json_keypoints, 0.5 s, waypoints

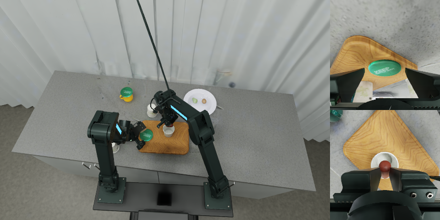R 339 -14 158, -11 -8 -99, -73 68 3, 13. L 301 164 46, 35 -43 -83, 78 63 1, 85. Camera -150 -9 1169, 50 3 -87, 5 -100 0
{"right": {"points": [352.2, -4.0, 276.6, 350.7, -25.1, 157.3, 326.4, -2.5, 158.2]}, "left": {"points": [259.1, 214.9, 146.0, 342.2, 196.6, 46.5, 260.7, 130.5, 45.9]}}

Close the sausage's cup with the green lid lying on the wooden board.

{"right": {"points": [352.7, 3.6, 263.1, 348.3, -21.5, 145.0, 327.3, -1.0, 145.0]}, "left": {"points": [259.0, 215.0, 145.9, 342.5, 196.7, 46.6, 260.5, 130.3, 45.8]}}
